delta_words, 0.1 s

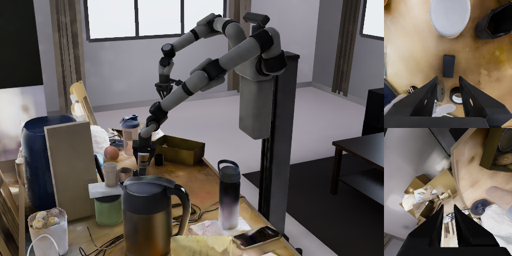R -141 633 2169, 0 100 -1, -36 -1 -93, 21. L -212 784 1714, -11 99 7, 99 10 10, 46. Camera 845, 0 34 94, 100 0 0

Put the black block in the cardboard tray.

R right 0 tipaway 0 close 1 L left 2 down 26 away 6 tipaway 0 open 1
